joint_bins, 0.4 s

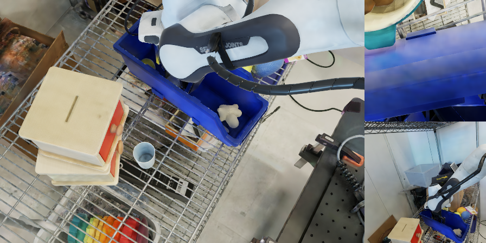R joints -13 60 8 -78 1 137 -86, 720 -55 33, 1 13 -99, -97 24 3, 57. Camera 453 290 823, 23 -32 -92, -81 -58 0

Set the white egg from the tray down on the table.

127 89 127 111 132 107 135 49
